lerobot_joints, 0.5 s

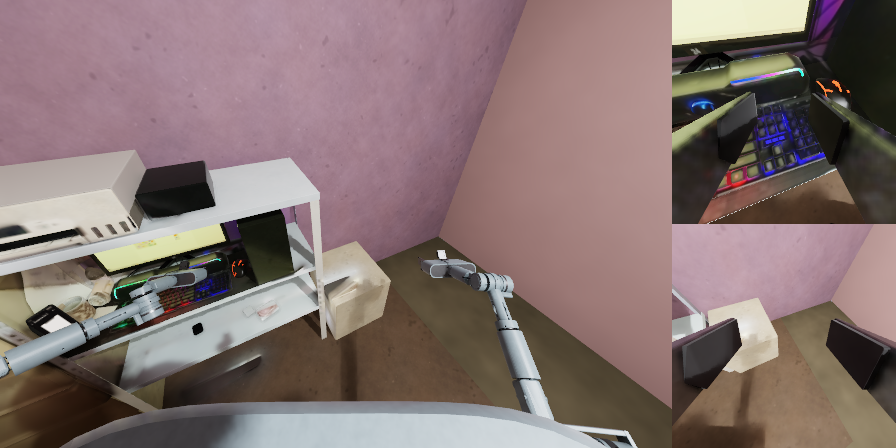R joints 115 -76 -88 -80 17 52 -8, 661 -408 155, 81 0 -59, 2 -100 2, 88. L joints -100 -41 132 -92 6 38 -72, 633 579 124, 77 10 -63, 15 -99 2, 52. Base. Camera 22 -2 846, 79 0 -61, 0 -100 0
{"right_j1.pos": 115.2, "right_j2.pos": -76.1, "right_j3.pos": -87.9, "right_j4.pos": -79.5, "right_j5.pos": 17.2, "right_j6.pos": 51.6, "right_j7.pos": -7.7, "right_grip.pos": 100, "left_j1.pos": -99.6, "left_j2.pos": -41.4, "left_j3.pos": 131.7, "left_j4.pos": -92.4, "left_j5.pos": 5.8, "left_j6.pos": 37.8, "left_j7.pos": -71.8, "left_grip.pos": 59, "forward.pos": 0.0, "left.pos": 0.0, "turn_left.pos": 0.0}

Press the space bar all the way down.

{"right_j1.pos": 115.2, "right_j2.pos": -76.1, "right_j3.pos": -87.9, "right_j4.pos": -79.5, "right_j5.pos": 17.2, "right_j6.pos": 51.6, "right_j7.pos": -7.7, "right_grip.pos": 100, "left_j1.pos": -97.0, "left_j2.pos": -40.1, "left_j3.pos": 130.1, "left_j4.pos": -92.9, "left_j5.pos": 6.1, "left_j6.pos": 37.7, "left_j7.pos": -73.5, "left_grip.pos": 50, "forward.pos": -0.1, "left.pos": 0.0, "turn_left.pos": 0.0}
